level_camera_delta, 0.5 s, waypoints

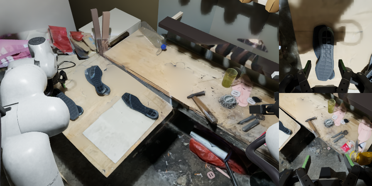R 439 696 389, 0 88 47, 100 0 1, 86. L -436 996 672, -5 100 -6, 66 7 75, 71. Camera 1087, 0 83 55, 100 0 0

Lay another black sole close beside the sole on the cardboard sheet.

L501567500504503488499
